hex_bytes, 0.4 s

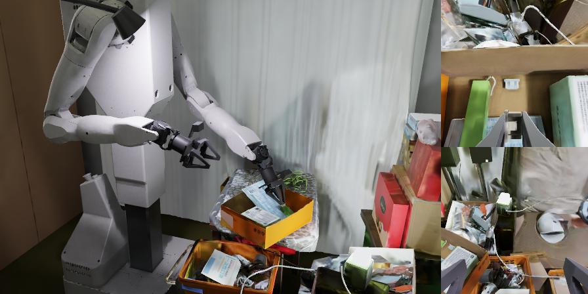R -29 517 1277, 87 36 -35, -36 -2 -93, 89. L 245 771 1473, 42 77 -48, -75 0 -66, 15. Base. Camera 875, 0 34 94, 100 0 0

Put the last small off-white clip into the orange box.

80080080080080080003070A7CE9C981D6DB7F3E4C800800800
